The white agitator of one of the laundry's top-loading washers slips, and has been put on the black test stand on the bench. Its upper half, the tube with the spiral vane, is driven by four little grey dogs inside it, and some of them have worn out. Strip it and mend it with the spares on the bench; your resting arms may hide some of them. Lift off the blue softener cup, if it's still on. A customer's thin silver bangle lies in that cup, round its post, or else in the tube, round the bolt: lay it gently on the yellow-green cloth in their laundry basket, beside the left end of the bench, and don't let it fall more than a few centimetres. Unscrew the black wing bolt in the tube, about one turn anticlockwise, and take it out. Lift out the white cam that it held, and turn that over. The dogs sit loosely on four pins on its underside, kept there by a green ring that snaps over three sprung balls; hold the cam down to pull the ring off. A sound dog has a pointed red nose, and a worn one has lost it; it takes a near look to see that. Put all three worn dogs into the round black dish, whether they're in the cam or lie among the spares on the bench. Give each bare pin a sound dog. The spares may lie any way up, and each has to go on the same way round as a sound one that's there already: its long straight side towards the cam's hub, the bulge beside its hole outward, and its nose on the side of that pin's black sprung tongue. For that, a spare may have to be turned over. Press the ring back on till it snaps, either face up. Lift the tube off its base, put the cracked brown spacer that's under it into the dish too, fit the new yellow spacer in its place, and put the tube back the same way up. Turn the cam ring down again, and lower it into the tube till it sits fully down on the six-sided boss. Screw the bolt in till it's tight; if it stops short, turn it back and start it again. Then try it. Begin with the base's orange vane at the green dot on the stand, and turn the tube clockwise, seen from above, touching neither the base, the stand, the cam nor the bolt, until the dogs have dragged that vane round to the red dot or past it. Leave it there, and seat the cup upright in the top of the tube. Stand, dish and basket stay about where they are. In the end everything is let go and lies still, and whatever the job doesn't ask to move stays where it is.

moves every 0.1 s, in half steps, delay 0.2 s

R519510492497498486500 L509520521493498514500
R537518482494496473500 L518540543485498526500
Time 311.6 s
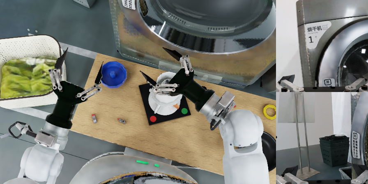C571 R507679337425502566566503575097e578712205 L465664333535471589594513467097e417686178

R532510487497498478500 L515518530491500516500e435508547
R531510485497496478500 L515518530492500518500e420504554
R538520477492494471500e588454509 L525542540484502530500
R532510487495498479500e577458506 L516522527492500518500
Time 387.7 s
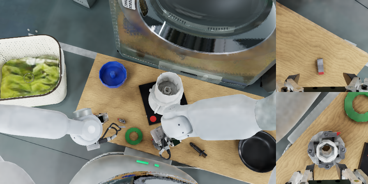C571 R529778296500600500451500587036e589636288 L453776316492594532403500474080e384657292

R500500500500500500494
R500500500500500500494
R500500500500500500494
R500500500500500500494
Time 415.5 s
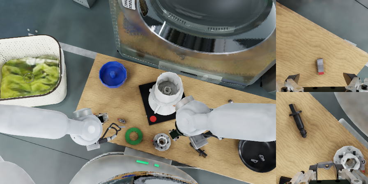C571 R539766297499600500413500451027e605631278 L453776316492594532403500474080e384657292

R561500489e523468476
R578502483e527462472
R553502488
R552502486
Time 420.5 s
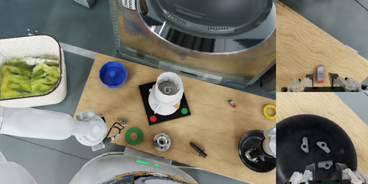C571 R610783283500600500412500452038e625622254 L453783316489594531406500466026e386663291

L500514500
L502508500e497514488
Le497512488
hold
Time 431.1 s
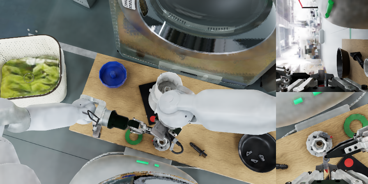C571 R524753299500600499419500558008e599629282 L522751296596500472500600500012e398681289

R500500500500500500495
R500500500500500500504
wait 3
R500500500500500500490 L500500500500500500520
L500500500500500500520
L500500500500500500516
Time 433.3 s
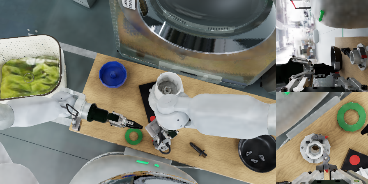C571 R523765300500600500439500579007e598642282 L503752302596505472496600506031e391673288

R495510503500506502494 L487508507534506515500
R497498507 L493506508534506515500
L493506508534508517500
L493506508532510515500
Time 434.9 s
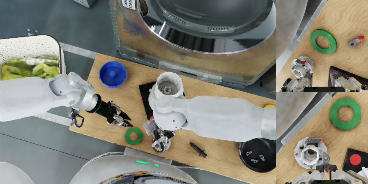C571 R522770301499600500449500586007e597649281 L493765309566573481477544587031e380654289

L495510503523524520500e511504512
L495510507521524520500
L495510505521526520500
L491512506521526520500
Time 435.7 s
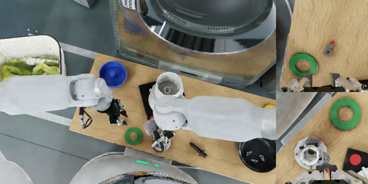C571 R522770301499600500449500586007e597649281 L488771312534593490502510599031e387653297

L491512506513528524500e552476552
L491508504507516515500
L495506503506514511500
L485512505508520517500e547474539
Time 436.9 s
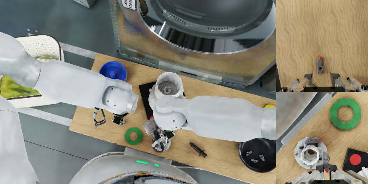C571 R522770301499600500449500586007e597649281 L484776315499600500541500591031e413643317

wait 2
R500508500500498500494
R500518500500494500494
R501522496
R501522494500496498494
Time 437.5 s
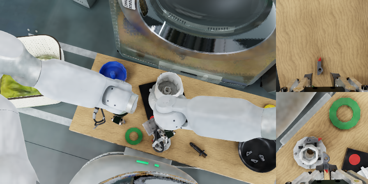C571 R522771301499600500448499585007e597649281 L484776315499600501541500591031e414642317

R499518496
R497516497
R497514497
R497514497
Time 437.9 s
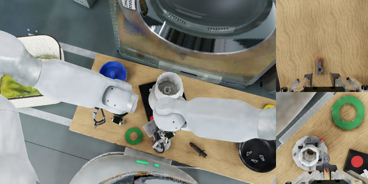C571 R523775301500600500446500584007e596651281 L484776315499600501541500591031e414642317

R499514496
R499514496
R499510496e501514494
R497504497e503512495
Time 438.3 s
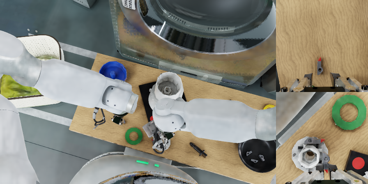C571 R523777301500600500446500584007e595653281 L484776315499600501541500591031e414642317

R497500497
hold
hold
hold
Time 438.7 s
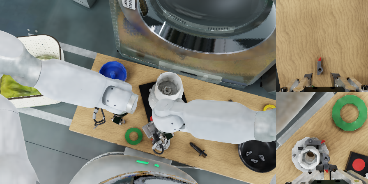C571 R522778301500600500446500584007e595654280 L484776315499600501541500591031e414642317

hold
R502500498500500500514
R500500498500500500506
hold
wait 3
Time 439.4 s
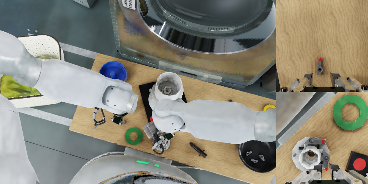C571 R523778301500600500446500584014e596654280 L484776315499600501541500591031e414642317

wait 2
R500480500
R500460500
R499450506
R499450506
R501470504
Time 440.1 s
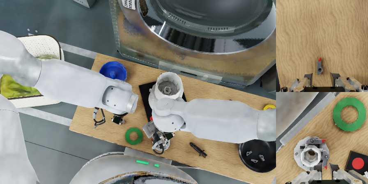C571 R522773300500600500446500584013e596652280 L484776315499600501541500591031e414642317

R500488502
hold
hold
hold
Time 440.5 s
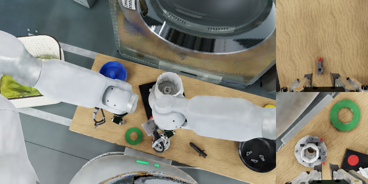C571 R522768301500600500446500584013e597649281 L484776315499600501541500591031e414642318

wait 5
L500516500500506500493
L498530500500508500493
L496534499498508500495
L495528497498506502500e536488515
L496520501e538482516
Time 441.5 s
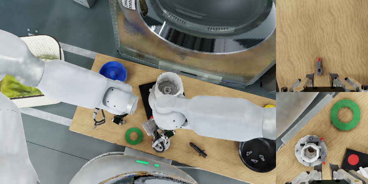C571 R522768301500600500446500584013e598648281 L484779315500600500544500590026e416643318

L497516505
L495516505
L500516500
L500518498500502500500e524494509
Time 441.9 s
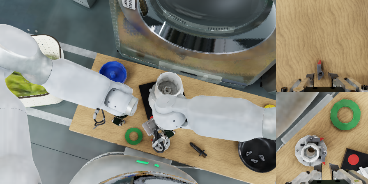C571 R522768301500600500446500584013e598648281 L483783316499600500546500589025e421641320

L500514498e529488510
L497506503
L497502505
hold
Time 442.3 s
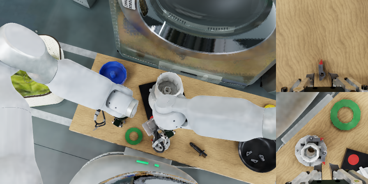C571 R522768301500600500446500584013e598648281 L483786315499600500547501588025e425641321

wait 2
L500500500500500500494
L500500500500500500494
L500500500500500500488
L500500500500500500489
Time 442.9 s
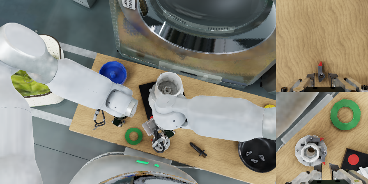C571 R522768301500600500446500584013e598648281 L483786315499600500547500588022e425641321

L500500500500500500490
L500500500500500500493
L500500500500500500495
L500500500500500500495
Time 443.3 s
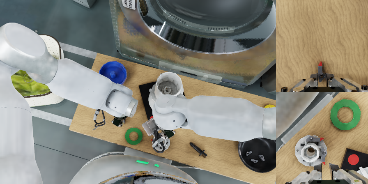C571 R522768301500600500446500584013e598648281 L483786315499600500547500588012e425641321

L500500500500500500504
hold
hold
hold
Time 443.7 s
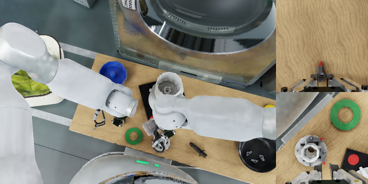C571 R522768301500600500446500584013e598648280 L483786315499600500547500588012e424641321

R503488497502496508500 L502470500500498498500
R507474494503492516500 L504440499499496496500
R509474496505492515500 L504440499
R509480494509490521500 L510452490496490491500e484456500
R510482490510486528500 L515456484493484485500e474458493
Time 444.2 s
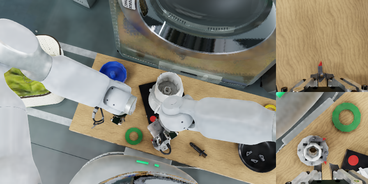C571 R523766300494600501443495582013e604647276 L483779316500600500545500589012e421636321

R519482486511486530500 L514468491494478481500
R521484483513484530500 L519480486491472477500
R521484483515484530500 L520484481487472478500e451504480
R523484483515486530500 L523484483487472478500e457502481
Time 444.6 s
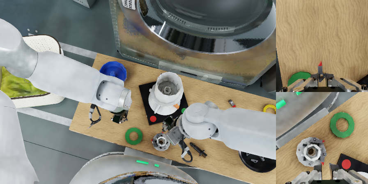C571 R524762298473596508437477574013e617644264 L487771314512599497533499594012e414631319

R523484483515488530500 L522484487487472478500
R525486482515488530500 L521484485485472477500
R524488480514488528500 L521484485483474477500
R525490484516488527500 L521486485483474479500
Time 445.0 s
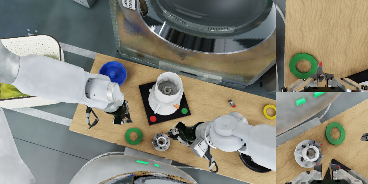C571 R527757296451586514436454562013e628642247 L491768311529595491513505599012e404632314

R523488485518490527500e523508425 L521486485481474480500
R525490484518492527500e518510431 L520486487479474480500
R524486489521492528500 L518486490479476480500
R526488490521490528500 L520486487477476480500
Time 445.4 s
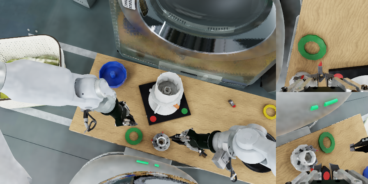C571 R529754292433572518442434548013e633642233 L496764308546588486496518598012e396635309

R528490486520492526500 L520486487475476481500
R528492486520494524500 L520486489475478481500
R525492482522494526500 L518486490476478483500
R523492485522494526500 L518486490476478483500
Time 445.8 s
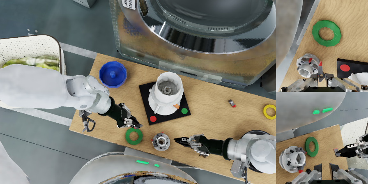C571 R532750290418552523455416531013e635644225 L501761305561577481483536592012e392639305

R522494487522494526500 L520486487473480481500
R516494490522494526500 L518486488471482482500
R495498495520496526500 L516486490472482484500
R478500503517498529500 L517488492472482484500
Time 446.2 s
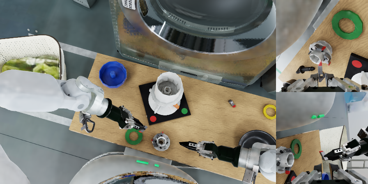C571 R536746287408530526473405514013e634649224 L506757302574564478476555580012e390643303

R451498511513498532500 L518488490470484484500
R436502518511498532500 L520488487470486484500
R456502512506498519500e469558525 L522486489469488482500e504538491
R483506506503498505500e488526503 L520486487469488482500e504540489
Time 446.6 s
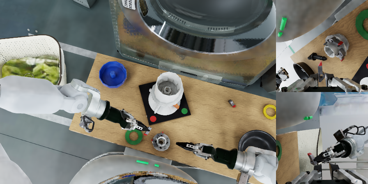C571 R530744287404506528495400502013e629659230 L510754300584549475475574563012e390648301

R501502506 L518488490468488485500
L520486487466490485500
L520488489468492483500
L518488488468494483500
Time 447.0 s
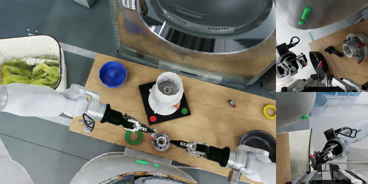C571 R527745289404500527500400500013e626665233 L515750297591532473481589542012e392655300

L516492490468496486500
L515492493473496490500
L511492495479496490500
L505496495489498494500
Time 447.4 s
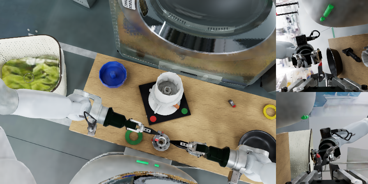C571 R527745289404500527500400500013e626665233 L519747295595514472491598519012e396662301

L505498497489500496500
L509492496484498493500
L511492494484498491500
L508494492484500491500
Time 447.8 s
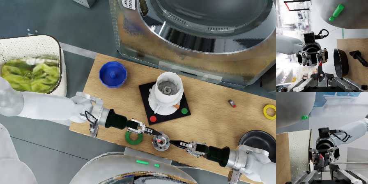C571 R527745289404500527500400500013e626666233 L520746294596507472495600509012e399665301

L505496497489500494500
hold
hold
hold
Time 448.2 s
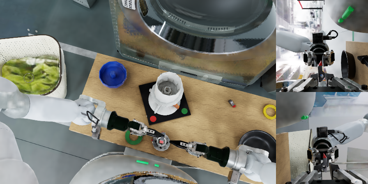C571 R527745289404500527500400500013e626666233 L522745293596500472500600500012e401669301

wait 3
R487500505500500500512
R477500507500500500512
R473498508500500500509
R477498507
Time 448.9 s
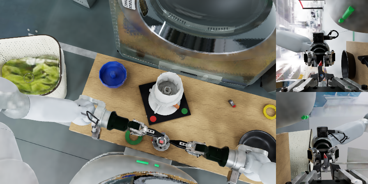C571 R525745289404500527500400500019e626666233 L522745293596500472500600499012e401669300

R481498506
R482498504
R484498503
R484498503
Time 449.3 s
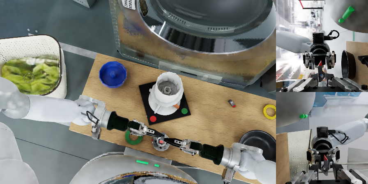C571 R521745290404500527500400500025e625667235 L522745293596500472500600499012e401669300

R487500505
R490500502
R496500501
hold
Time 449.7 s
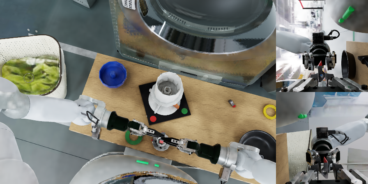C571 R519745291404500527500400500025e624668235 L522745293596500472500600499012e401669300

hold
R498500502500502500494
R500500502500502500494
R500500500500500500488
R500500500500500500489
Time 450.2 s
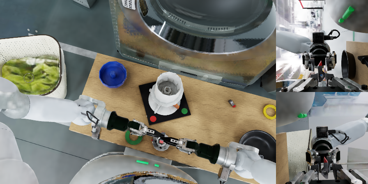C571 R519745291404500527500400500022e624668235 L522745293596500472500600499012e401669300

R500500500500500500491
R500500500500500500493
R502500500500500500495
R502500500500500500495
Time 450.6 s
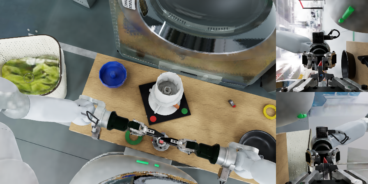C571 R518745291404500527500400500009e624668235 L522745293596500472500600499012e401669300

R500500500500500500495
R500500500500500500495
R500500500500500500504
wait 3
R500500500500500500490 L500500500500500500514
L500500500500500500512
L500500500500500500509
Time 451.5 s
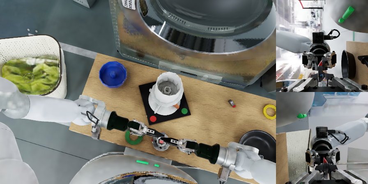C571 R518745291404500527500400500008e624668235 L522745293596500472500600499013e401669300

hold
hold
hold
hold
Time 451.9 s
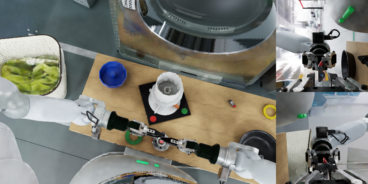C571 R518745291404500527500400500007e624668235 L522745293596500472500600499023e400668300

R514500497 L471500508503500503500
R527500492 L442500517504500507500
R525502494 L449500517502500508500
R524506497500500492494 L465498510503500516500
R523508495501500487494 L468498505508502525500
R522512497503500477494 L469494507511500532500
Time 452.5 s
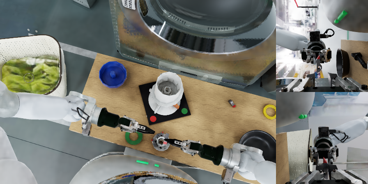C571 R522745290404501527499400500007e625666234 L513745296596506472494600501023e395663299

R516516497505498468494 L480492502512502534500
R511510502509496465494 L484486500509502533500
R504512501509496465494 L484486500509502533500e457454473
R500512502507496466494 L481488498510502535500e463460469
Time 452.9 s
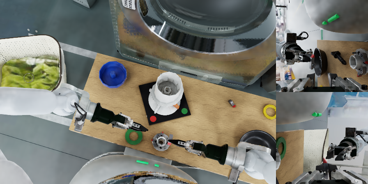C571 R526749290405518526480402497007e629659231 L506746298591531474470595508023e386651296

R500512500506494464494 L484486503511500532500
R500512502506492464494 L487484505511500532500
R498510502507492466494 L484488501510502535500
R496512501505492466494 L484486503512502534500
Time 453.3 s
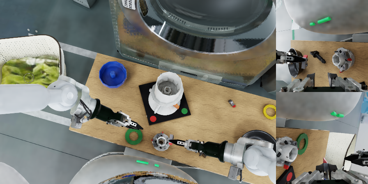C571 R527753291413543524454412491007e632652229 L501746300579556477446583514023e379642292

R496512499504490464494 L484488503512502534500
R496512499504488464494 L484488503512502534500
R494512499503486467494e496498517 L485490505512502534500
R491512498501484467494e491502526 L485490505512502534500
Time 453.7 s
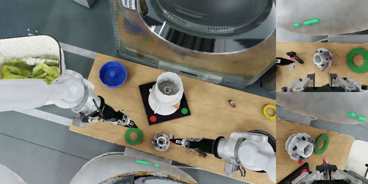C571 R529757292426564522433428484007e633647230 L496746301561577482425563519023e378637291

R491510506503486467494 L485490505512502534500
R489510506503484467494 L485490505512502534500
R490512502501482467494 L483492506510502535500
R490512502499482467494 L481492506510504535500e549502545
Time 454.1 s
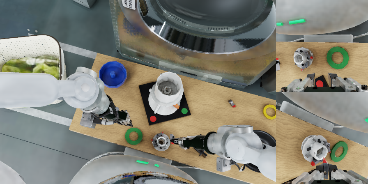C571 R530762292444581516418448477007e631647236 L491745303538592488411540523023e383635297

R490514502499482466494 L481494508512502534500e555506545
R490514502497480466494 L483494506512502534500
R488512501496480470494 L482494504509502533500
R491508504498488482494 L491496506507502521500
